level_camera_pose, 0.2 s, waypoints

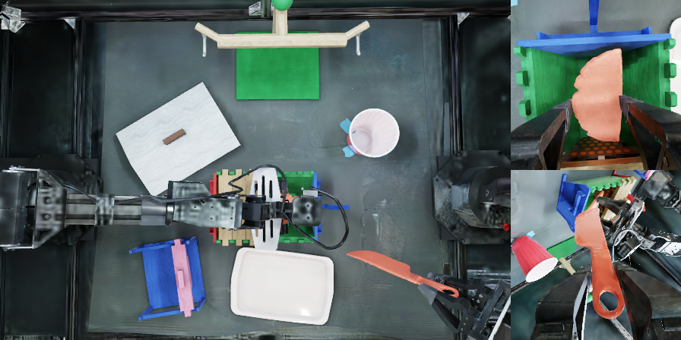R 265 651 -143, -74 57 37, -68 -64 -37, 21. L 41 819 -20, 46 89 1, 0 1 -100, 46. Camera 900, -2 100 7, 100 2 0
R566663214426557537432436463021 L510705245546589501500501400046

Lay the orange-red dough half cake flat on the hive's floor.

R566663214426557537432436463000 L510710245544590501501500400001
